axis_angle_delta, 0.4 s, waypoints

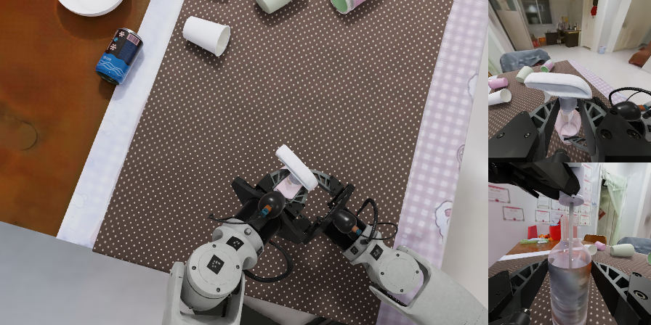R 473 -6 121, 95 31 1, 31 -95 0, 64. L 467 -7 220, 30 -83 -47, -94 -33 -1, 31. Camera 388 144 1068, 17 -9 -98, -50 -87 0

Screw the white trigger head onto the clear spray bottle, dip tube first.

right position: 0.0 0.0 0.0; gripper: 2.4
left position: 0.2 0.2 -0.5; rotation: 0.45 0.25 0.85 0.4; gripper: 0.0
